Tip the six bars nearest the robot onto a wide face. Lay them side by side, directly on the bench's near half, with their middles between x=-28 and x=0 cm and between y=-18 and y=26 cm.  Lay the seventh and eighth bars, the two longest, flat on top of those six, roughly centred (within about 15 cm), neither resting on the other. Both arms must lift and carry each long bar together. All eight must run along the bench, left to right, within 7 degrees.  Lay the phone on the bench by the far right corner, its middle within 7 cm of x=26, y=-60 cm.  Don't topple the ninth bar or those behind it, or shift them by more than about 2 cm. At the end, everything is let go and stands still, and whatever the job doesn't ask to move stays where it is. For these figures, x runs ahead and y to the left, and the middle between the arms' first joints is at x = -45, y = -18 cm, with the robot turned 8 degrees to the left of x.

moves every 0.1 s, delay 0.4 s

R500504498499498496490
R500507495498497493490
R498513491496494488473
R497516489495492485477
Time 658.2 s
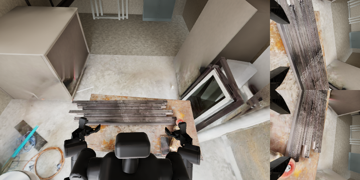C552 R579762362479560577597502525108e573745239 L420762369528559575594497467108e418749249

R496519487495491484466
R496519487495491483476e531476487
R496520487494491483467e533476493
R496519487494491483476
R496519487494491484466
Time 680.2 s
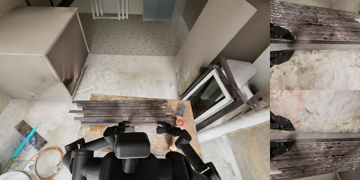C552 R560799380466577554499443582028e607730264 L488799380534577554500557418027e400739300

R488505495 L488507495
R489505495 L489507495
R489505495 L489507495
R488505495 L488507495
R492505495 L492507495
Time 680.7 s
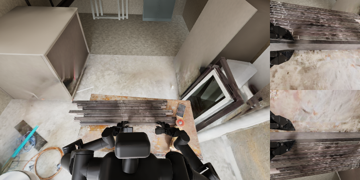C552 R557799380466576555499441581028e606732263 L485800380535576555500558419027e398738297

R492505495 L492507495
R491505495 L491507495
R490505495 L490507495
R491505495 L491507495
R492505495 L492507495
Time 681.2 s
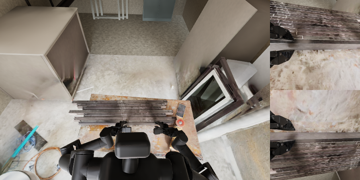C552 R554800380466576555499441581028e605733264 L482800380535576555500558419027e395737296

R494505495 L494507495
R496505495 L496507495
R497505495 L497507495
R497505495 L497507495
R497505495 L497507495
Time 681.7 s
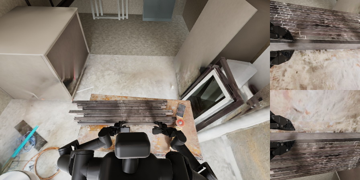C552 R552800380466576555499441581028e604734264 L479800380535576555500558419027e394736295

R497505495 L497507495
R497505495 L497507495
R497505495 L497507495
R497505495 L497507495
R497505495 L497507495
R497505495 L497507495
R497505495 L497507495
R497505495 L497507495
R497497496 L497508495
R497489498 L497509494
R507488496499500501516 L497509492
R517490495500500500516 L497509490
R519496492500500500512 L497509489
R515497493500500500505 L497509489
R512498494 L497509489
R507497497 L497509490
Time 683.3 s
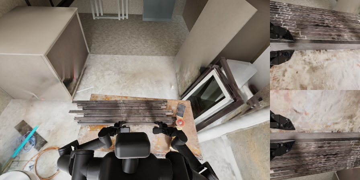C552 R552797378465577553499443582035e605732263 L479800380535576555501559419027e393736295

R502499500 L498509488
R500500502 L498509486
R500501502 L498509485
L498509487
L499508487
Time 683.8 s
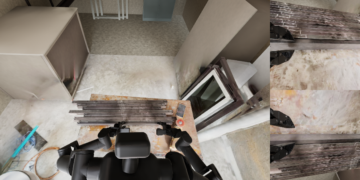C552 R558796375466577553499443582043e609728260 L479800379535576556501559419027e393736294

R499499502 L499508486
R499499502 L499508485
L499508488
L499508491
L499508492
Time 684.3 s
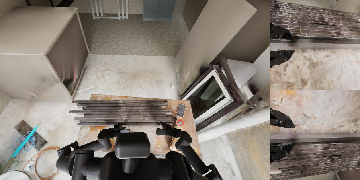C552 R559796376465577553499443582043e609728260 L479799376535576556501559419027e392736293

L499508492
L499508492
L499508492
L499508492
L499508492
L499508492
L499508492
L499508492
L499508492
L499508492
R500506503 L499508489
R500513507 L499508487
R500513508 L499508487
R500510507 L498508488
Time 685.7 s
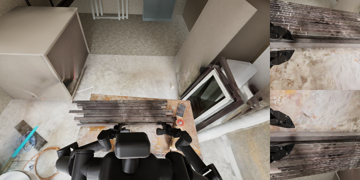C552 R558796376465577553499443582043e608729261 L479799375535576555501559419027e392736292

R500506502501500500488 L498507489
R501503497501500500488 L498507491
R501502496500500500466 L498500498499500501512
R501501498500500500472 L499491506500500501513
R500500500500500500481 L500488512501500500510
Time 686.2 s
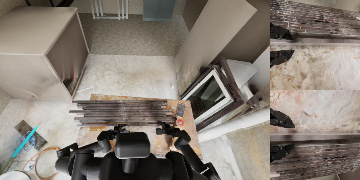C552 R558801379465577553499443582043e607731263 L479800373535576555501558419027e392736291

R500501499500500500491 L501488514
R501501499500500500491 L501497513
R501501499500500500491 L501504513
L501507511
L500505510
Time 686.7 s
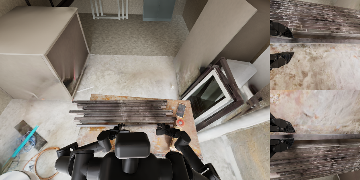C552 R558802378465577554499443582017e607731263 L478799372534578553500556417038e392736292

L500502506501499500484
L500499504501499500485
R500501498 L500498503501500500472
R500500497 L501498501501500500479
R500500497 L501499499500500500486
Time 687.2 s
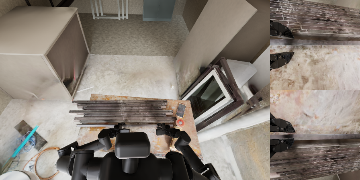C552 R558802378465577554499442582017e607731262 L478803376534578553500556417037e393736293

R500499497 L500500498499500500491
R500496498 L500497498499500500491
R499493498 L500494498500500500491
R499489498 L500490498
R499487498 L500487498
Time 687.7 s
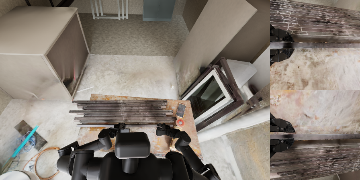C552 R559802377465577554499442582017e607730262 L478802377534577554500558418017e393736293

R499490499 L500490499
R500494501 L500495501
R500497502 L500497502
R499497502 L500497502
R499497502 L500497502
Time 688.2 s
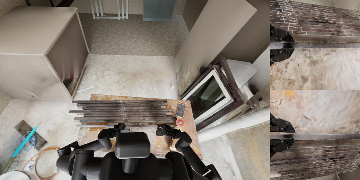C552 R559799375465577553499443582017e608729260 L478799375534578553500556417017e392736293

R500497503 L500497502
R500497503 L500497502
R500497502 L500497502
R500497502 L500498502
R500497502 L500498502
R500498502 L500499502
R500498502 L500499502
R500497502 L500499501
R500497502 L500499501
R500498502 L500499502
R500498502 L500499502
R500498502 L500499501
R500498502 L500499502
R491496499 L491498499
R481496497 L482497496
R472497490 L472497490499500500490
R468496486499500500490 L468497486
R472497487 L473498487
R477498482 L478499483499501500490
R479499474499502500490 L479500478
